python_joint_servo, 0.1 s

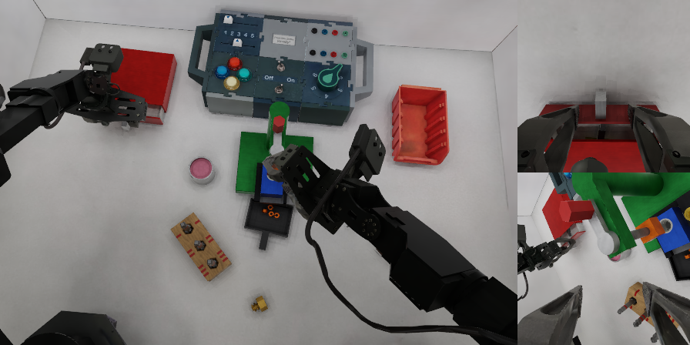R joints 37 -4 38 36 15 40, 320 -9 224, 44 55 -71, -40 -59 -70, 54. L joints 4 34 8 -1 38 7, 472 329 36, 16 0 -99, 3 100 0, 57. Camera 154 16 774, 29 1 -96, 9 -100 1
right.servo_j([0.639, -0.072, 0.670, 0.637, 0.257, 0.703])
right.gripper.move(0.054)
left.servo_j([0.070, 0.585, 0.147, -0.022, 0.668, 0.121])
left.gripper.move(0.057)

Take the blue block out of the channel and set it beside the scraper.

right.servo_j([0.722, -0.009, 0.767, 0.721, -0.004, 0.565])
right.gripper.move(0.055)
left.servo_j([0.057, 0.685, -0.011, -0.019, 0.747, 0.106])
left.gripper.move(0.058)
